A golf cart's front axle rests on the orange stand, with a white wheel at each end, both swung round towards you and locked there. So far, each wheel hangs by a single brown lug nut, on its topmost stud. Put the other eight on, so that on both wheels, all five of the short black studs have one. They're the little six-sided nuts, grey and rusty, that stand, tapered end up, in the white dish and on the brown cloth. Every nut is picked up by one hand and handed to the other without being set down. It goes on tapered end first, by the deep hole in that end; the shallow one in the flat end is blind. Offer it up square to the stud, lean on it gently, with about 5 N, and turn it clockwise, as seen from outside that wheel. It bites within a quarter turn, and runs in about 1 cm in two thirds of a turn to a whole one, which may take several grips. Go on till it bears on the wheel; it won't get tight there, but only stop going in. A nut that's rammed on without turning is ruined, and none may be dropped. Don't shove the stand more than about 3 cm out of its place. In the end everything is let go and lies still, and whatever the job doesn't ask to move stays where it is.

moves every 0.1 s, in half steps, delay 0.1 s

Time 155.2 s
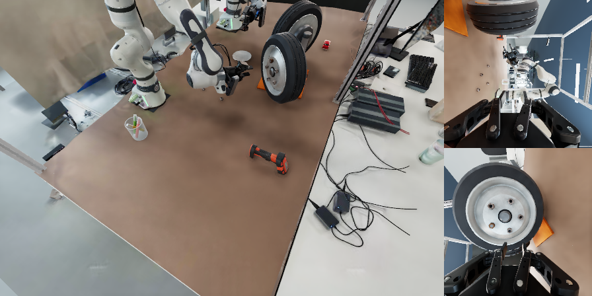C556 R532666490584523549470595506042e415551478 L522649580453500412500400500046e527548699

R407506489470466522500
R408510494468466522500
R410516494466468521500
R409518496465470518500
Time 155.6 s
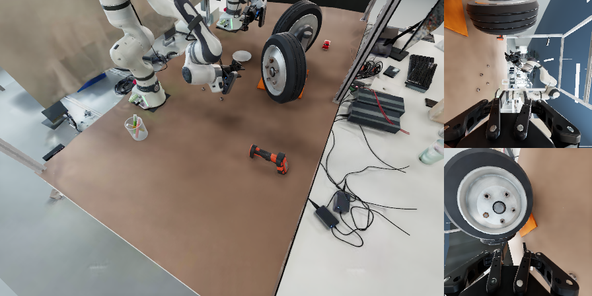C556 R520667488570541558460590484042e405548481 L522649580453500412500400500046e527548699

R410524499463472518500
R409530501462472519500
R414540505460474521500
R418548511458474520500
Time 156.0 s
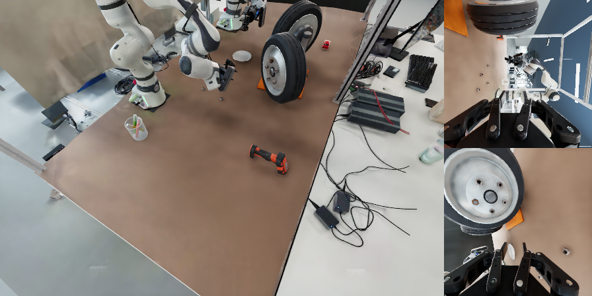C556 R509670486557559557456581460042e398547485 L522649580453500412500400500046e527548699

R426558514457476522500
R431566516456478524500
R440574517456480525500
R448580518457482528500
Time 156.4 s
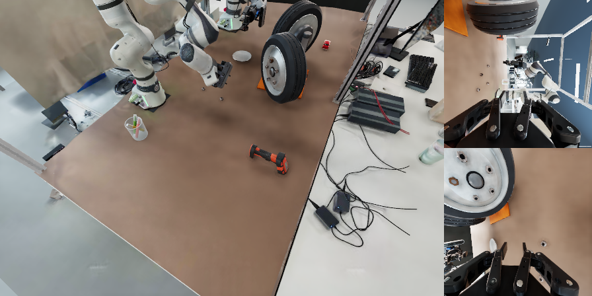C556 R500677485544577547454564438042e394546488 L522649580453500412500400500046e527548699

R457582517459484529500
R464580514463486528500
R473572513471488523500
R476568512475490525500
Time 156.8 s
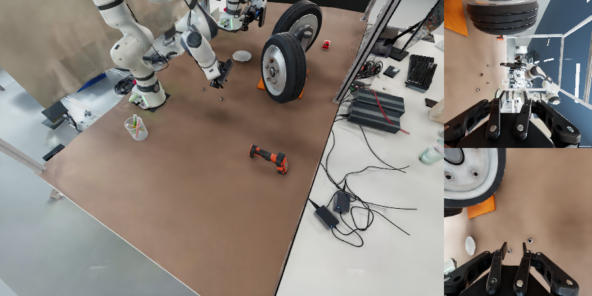C556 R496685485531590530453542423042e395547490 L522649580453500412500400500046e527548699

R478564511478492523500
R481558510480494524500
R483552510485494522500
R482548508484496524500
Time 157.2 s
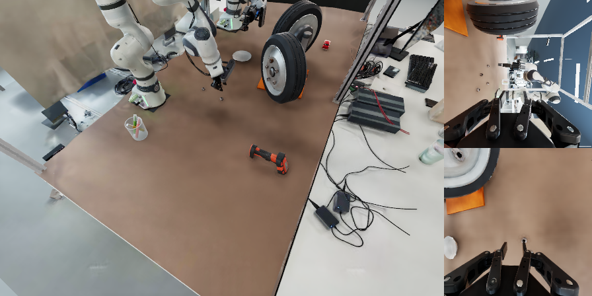C556 R495691486522596518453527416042e400547490 L522649580453500412500400500046e527548699

R483546504483496526500
R485544505481496527500
R489538506489498523500
R488536508488498525500
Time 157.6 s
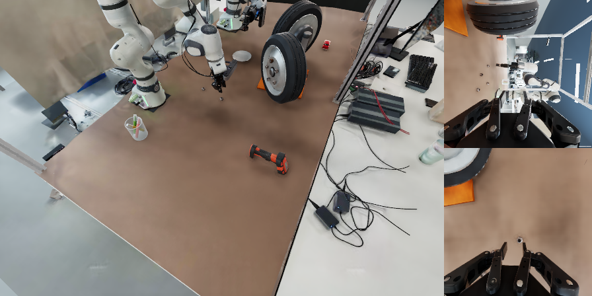C556 R494694486514599507453513413042e403548489 L522649580453500412500400500046e527548699

R484534507487498532500
R483530504491498529500
R483526504497500523500
R484524502502500518500
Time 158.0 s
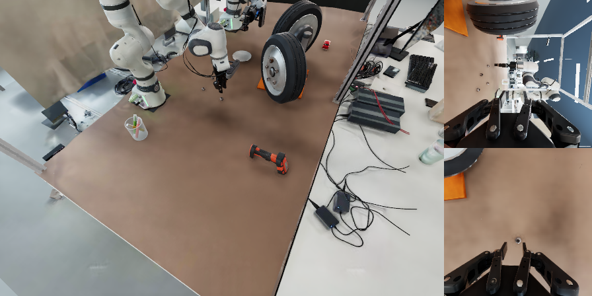C556 R495696486507600499452503412042e407548488 L522649580453500412500400500046e527548699

R480522503502500516500
R478522502502498516500
R477520504502498516500
R481518503502498512500
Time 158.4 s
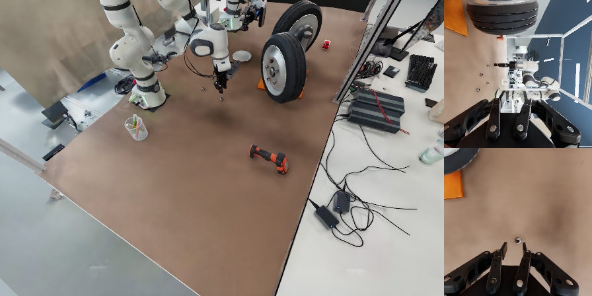C556 R494697486504600499452501412042e408549487 L522649580453500412500400500046e527548699

R488512502502498507500
R493508502
hold
hold
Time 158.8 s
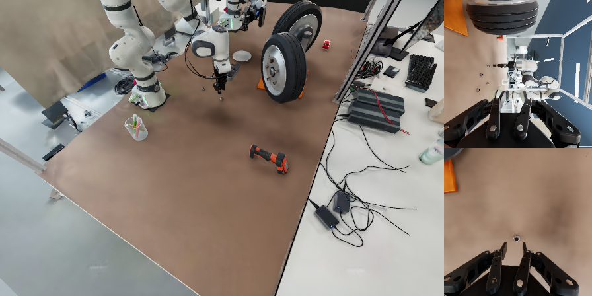C556 R493699486500600500452500412042e410549486 L522649580453500412500400500046e527548699

hold
hold
hold
hold
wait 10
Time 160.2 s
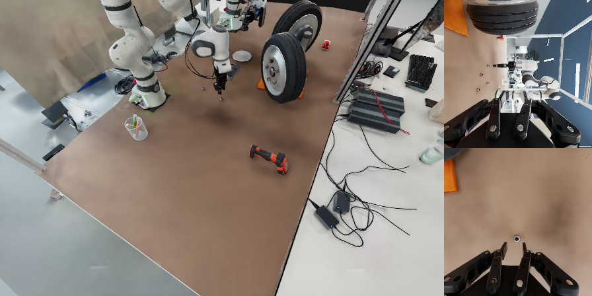C556 R493699486500600500453500412042e410549486 L522649580453500412500400500046e527548699

hold
R496508499500486500500
R496516499500472500500
R496518499500472500500
R499524497500466500500
R503530499502460501500
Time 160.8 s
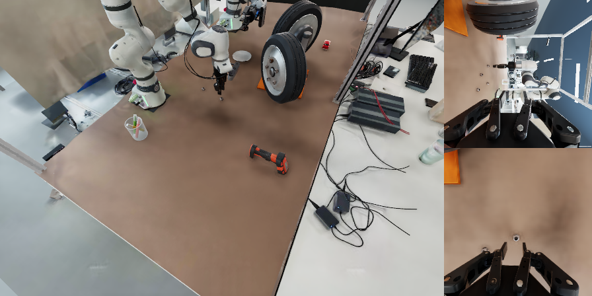C556 R492699486500600499463499407042e410549486 L522649580453500412500400500046e527548699

R505532498503466499500
R507536498503478499500
R510538497503490497500
R511534500503496497500
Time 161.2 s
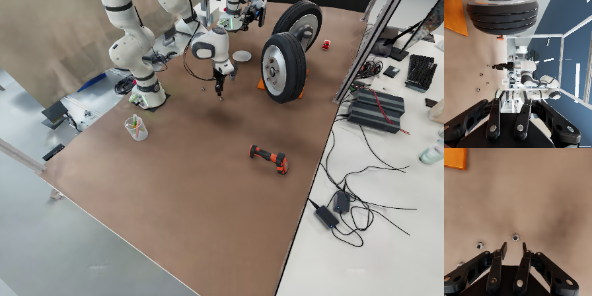C556 R491702486499600499478498402042e412550485 L522649580453500412500400500046e527548699

R513536501
R513536501
R513532501
R514534503
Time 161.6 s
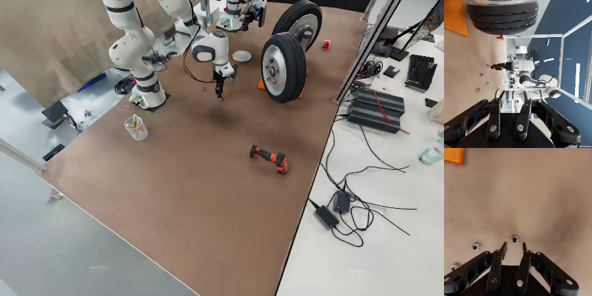C556 R491705485499600499481499402042e415551483 L522649580453500412500400500046e527548699

R513536505
R514534508
R514536508
R515536510
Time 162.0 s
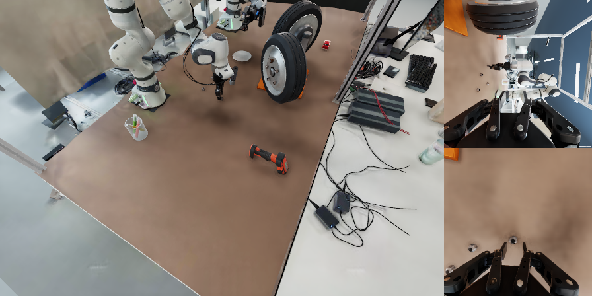C556 R490708485499600499481499402042e418552481 L522649580453500412500400500046e527548699

R515530510
R517528511
R518524509
R518524509
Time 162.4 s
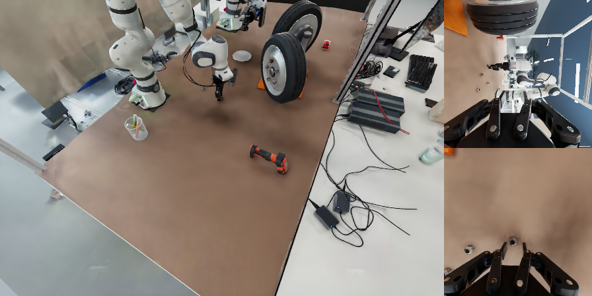C556 R490710485499600499481499402042e420553480 L522649580453500412500400500046e527548699

R518522509
R518522509
R520522510
R520522510
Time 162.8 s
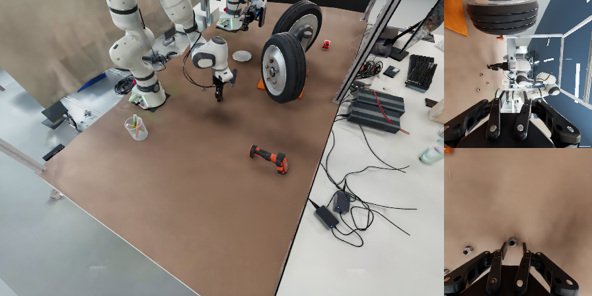C556 R490712485499600499481499402042e421554479 L522649580453500412500400500046e527548699

R520522510
R518522509
R518522509
R518520509
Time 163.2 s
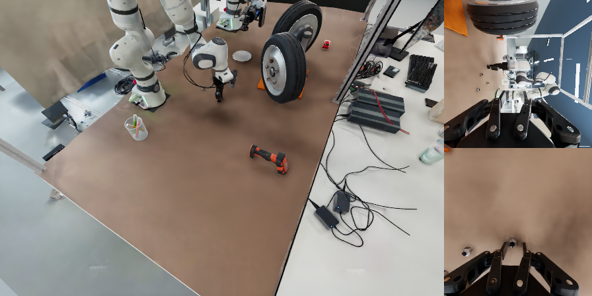C556 R490713485499600499481499402042e422554479 L522649580453500412500400500046e527548699

R518518509
R518516509
R518516509
R514514508
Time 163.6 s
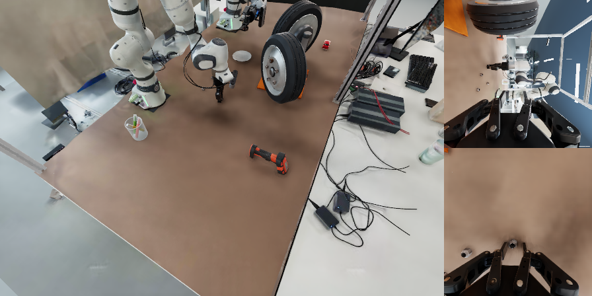C556 R491714485499600499481499402042e423555479 L522649580453500412500400500046e527548699

R509512506
R505510504
R501510503
R500500500
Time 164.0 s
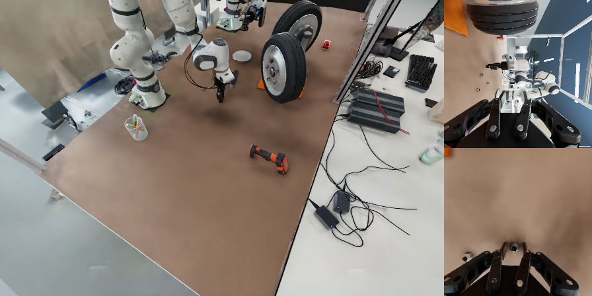C556 R492714486500600499480500402042e424555478 L522649580453500412500400500046e527548699

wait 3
R498502499
R498504499
R498506499
R498508499
R498508499
R498508499
R498508499
R498508499
R498508499
R498508499
R498508499
R498508499
R496498500
R493486502
R493486502
R493486502
R493486502
R493486502
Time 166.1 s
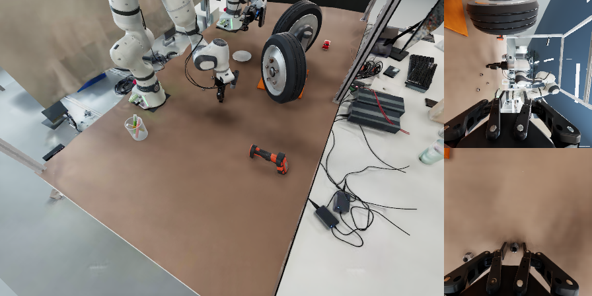C556 R493714486500600500479500402042e425555478 L522649580453500412500400500046e527548699

R494488500
R493488497
R491490494
R490492494
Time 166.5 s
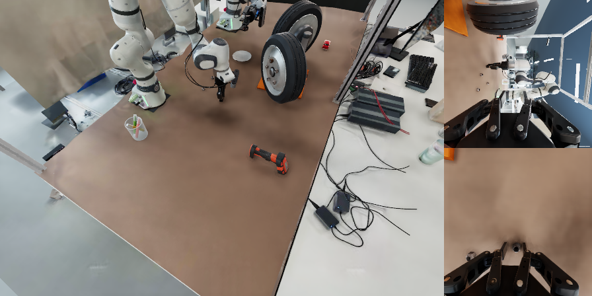C556 R493713487501600501479501402042e424555479 L522649580453500412500400500046e527548699

R491496496
R492498499
R494500500
hold
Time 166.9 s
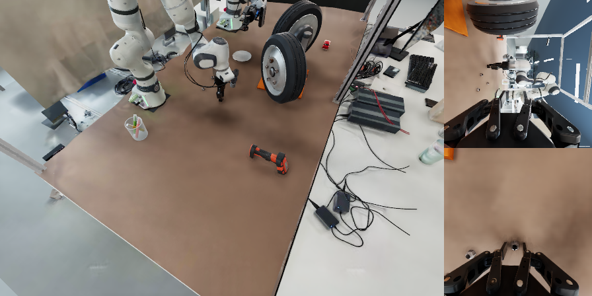C556 R492712486500600500479500402042e423554479 L522649580453500412500400500046e527548699

hold
hold
hold
hold
R502502501500500500460
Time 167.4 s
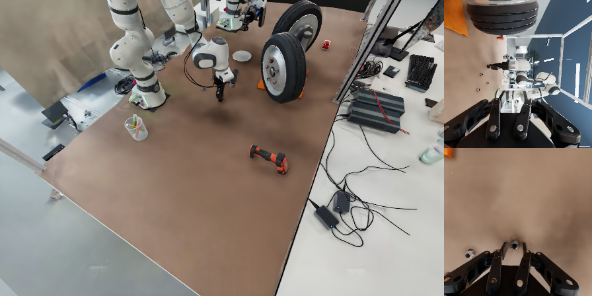C556 R492712486500600500479500402042e422554479 L522649580453500412500400500046e527548699

R502502501500500500460
R502502501500500500462
R502502501500500500472
R502502501500500500480
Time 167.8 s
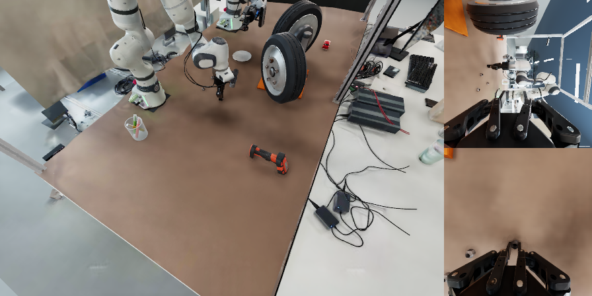C556 R492712486500600500479500402020e422554479 L522649580453500412500400500046e527548699

R502502501500500500480
R502502501500500500480
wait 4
R502494501
R502486501
R502466501
R502446501
R503426499
R501414496
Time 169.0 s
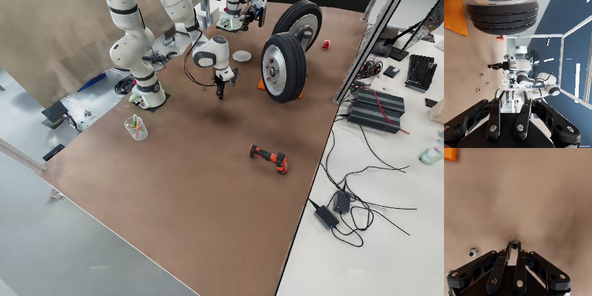C556 R492709487499600501479501402020e420553481 L522649580453500412500400500046e527548699

R498432493
R496454494
R494476493
R491490494
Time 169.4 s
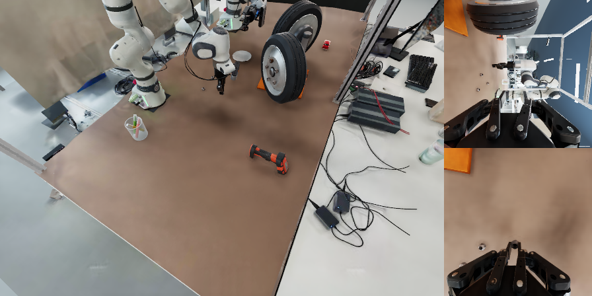C556 R493701487500600500479500402020e413550485 L522649580453500412500400500046e527548699

R491496496
R491496496
R493496497
R494494498
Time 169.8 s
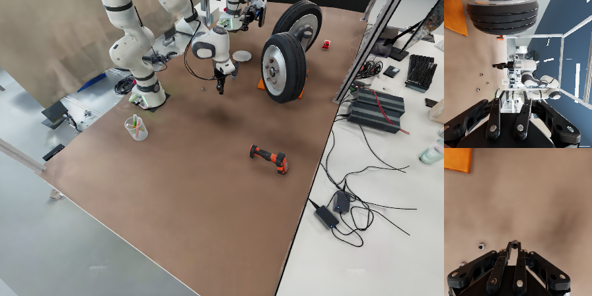C556 R492700486500600500479500402020e412550485 L522649580453500412500400500046e527548699

R496494499
R498496499
hold
hold
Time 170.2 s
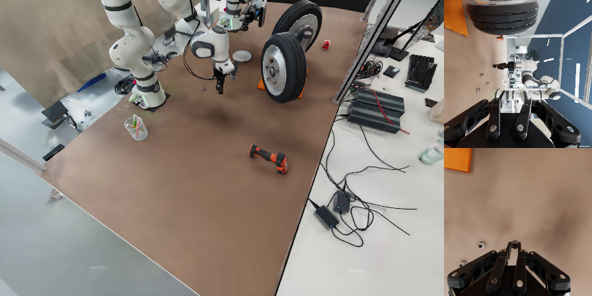C556 R492700486500600500479500402020e411550486 L522649580453500412500400500046e527548699

hold
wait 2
R504484506510502496490 L498500499
R504468510519504490490 L499500497
R509446525530506484490 L498500495
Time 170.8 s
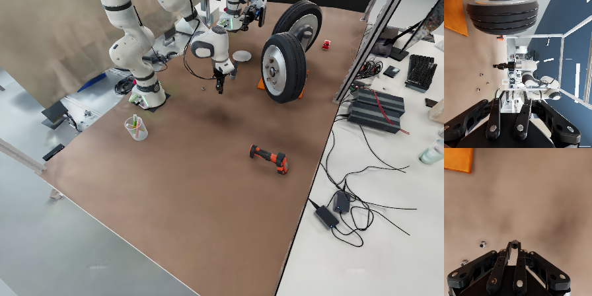C556 R492699487500600503479503402020e409549486 L522649580453500412500400500046e527548699

R512430535537506478490 L497500492
R512422552537506478490 L496500490
R513422565534504479490 L496500488
R512430563529504481490 L499500487
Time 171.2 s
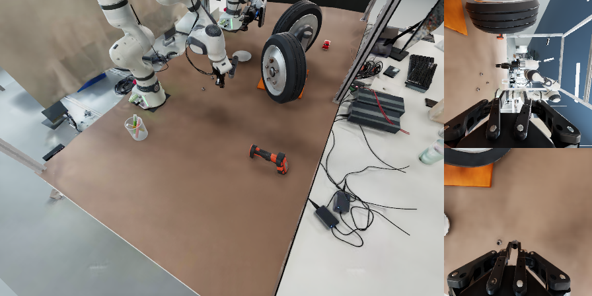C556 R494690493510597522476524406020e402548490 L521649580453500412500400500046e527548699

R512436567528504483490 L500500485
R512440567530506484490 L499500480
R513444565529506486490 L499500480
R514446568531506487490 L500502478
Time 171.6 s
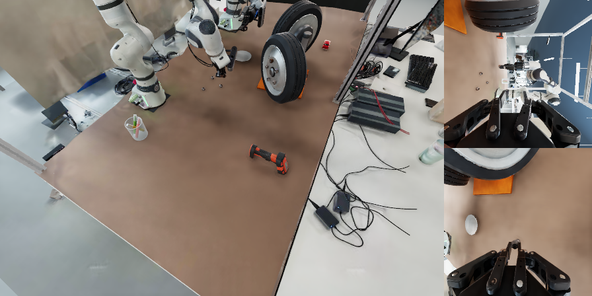C556 R497681504520591537477541412020e394547493 L521649579452500412500400500046e526548699

R517448571531506487490 L501502477
R518450569531506487490 L501502477
R519452572533506487490 L501504475
R521452573533506487490 L500504474
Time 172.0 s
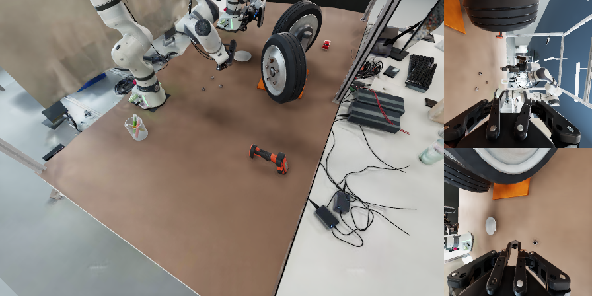C556 R499673516527582551478557421020e390547494 L520648579452500412500400500046e526548699

R522454569532506489490 L501506475
R526456570532506489490 L500508474
R529456574534508490490 L502508473
R530458572532506489490 L502510473
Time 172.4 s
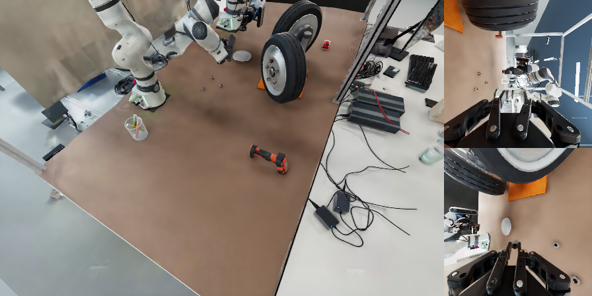C556 R501666528534570563481571432020e388547495 L519648578452500412500400500046e526548698

R531460573534506490490 L500510472
R534462576534506490490 L501512470
R534468572533506492490 L500512472
R538474573533506494490 L501512470
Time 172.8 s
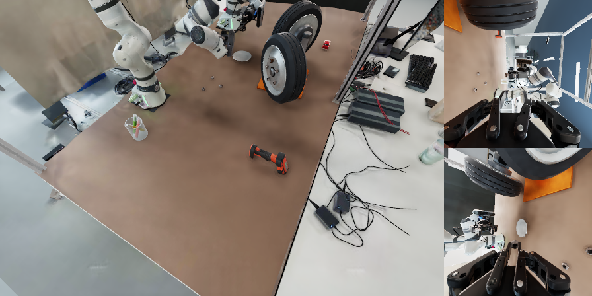C556 R504658540540554574486583446020e388547495 L518647576452500412500400500046e526548698

R539480576533504494490 L501514470
R539484576532504495490 L501514470
R541490576534504496490 L501514470
R539496571534502496490 L501514470
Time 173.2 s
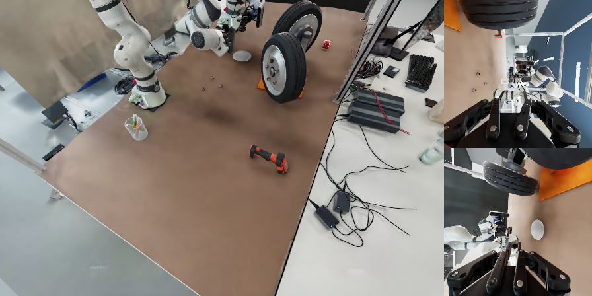C556 R508651552544537581491592463020e391547494 L518647575452500412500400500046e526548697

R536504562531502497490 L501512470
R535512553531502497490 L501512470
R532518543529502498490 L502512473
R528522537526502500490 L502514473
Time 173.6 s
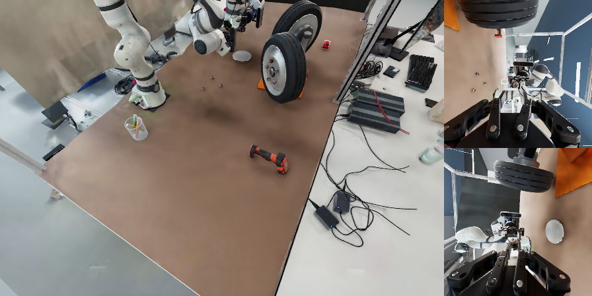C556 R511646561547520586497598479020e399547493 L517647574452500412500400500046e526548697

R526524532521500502490 L504514474
R524526527521500502490 L502514473
R523526524521500502490 L502514473
R522528520521500502490 L500514472
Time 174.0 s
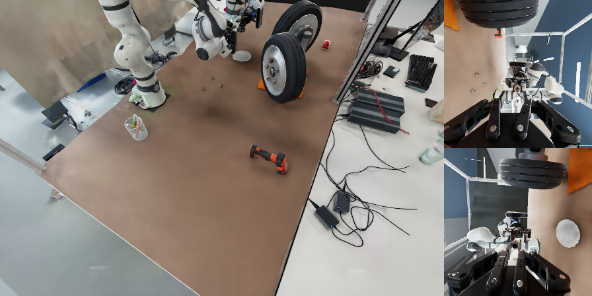C556 R513645565547507588501600492020e407549492 L517647573452500412500400500046e526549696

R519532512516500504490 L501514470
R517534505509500506490 L501514470
R517532500503500508490 L501514470
R516530498501502509490 L502514473
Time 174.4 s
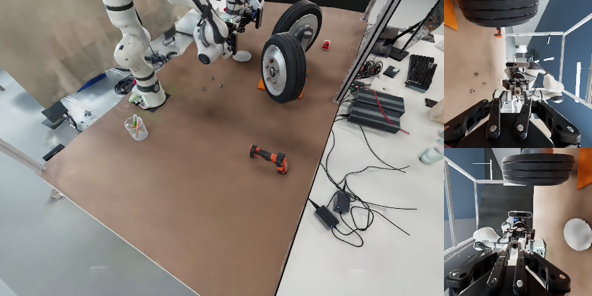C556 R514645568547499588503600500020e413550491 L516647572452500412500400500046e526549695

R512526496499502508490 L503514475
R510528496499500508490 L503514475
R510528497499500508490 L504514478
R507524498500500506490 L503512482
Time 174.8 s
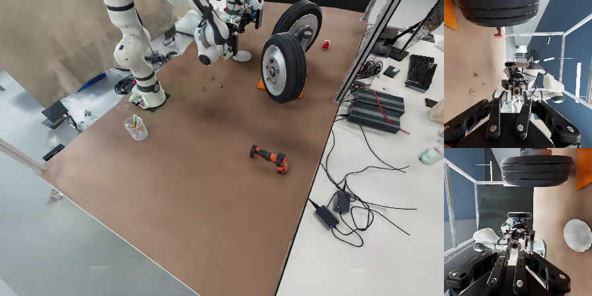C556 R515646567548498588502600500020e414551491 L516648570453500412500400500046e526549694

R503516503 L503510486
R500508506 L503506493
R498502506
R496498505
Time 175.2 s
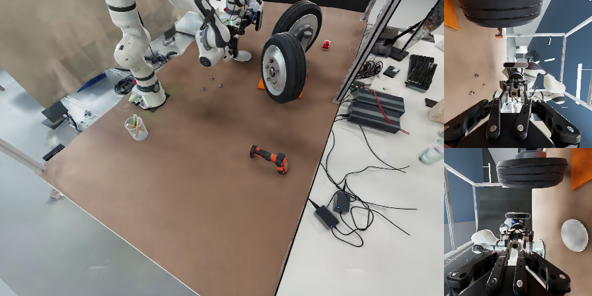C556 R516649567548499588500600501020e417552490 L516649568453500412501400499046e526550691

R496498500 L499496504
R496498499 L499496504
R494498498 L499496504
R494498498 L499496504
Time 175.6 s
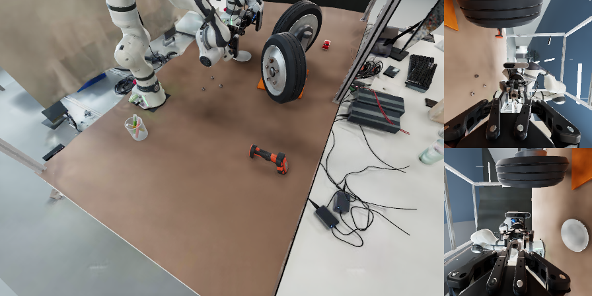C556 R516649568548499588500600501020e417552490 L516649568453500412500400499046e527550691

R496496499 L500496504
R496496499 L500496504
R496496499 L500496504
R496496499 L500496504
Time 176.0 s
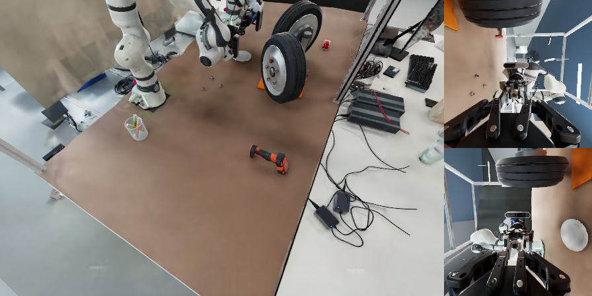C556 R516649568548500588500600500020e417552490 L516649568453500412500400499046e527550691

R496498499 L500496504
R496500499 L500498504
R496502499 L500498504
R496502499 L500500504
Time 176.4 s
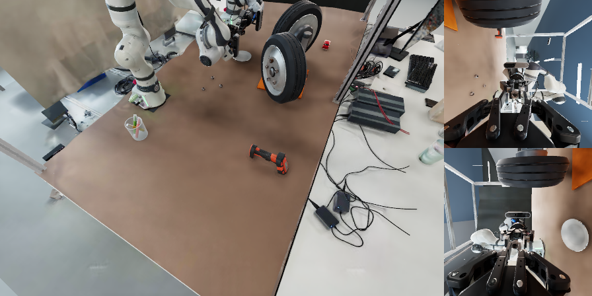C556 R516648568548500588500600500020e417552490 L516649568453500412500400500046e526550691

R496502499 L500500504
R496502499 L500500504
hold
hold
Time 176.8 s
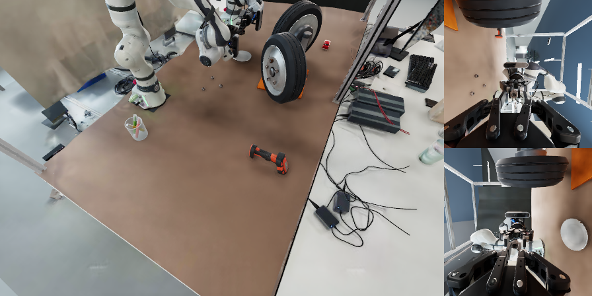C556 R516649567548500588500600500020e417552490 L516649568453500412500400500046e526550692

hold
hold
L500502500500500500477
L500504500500500500477
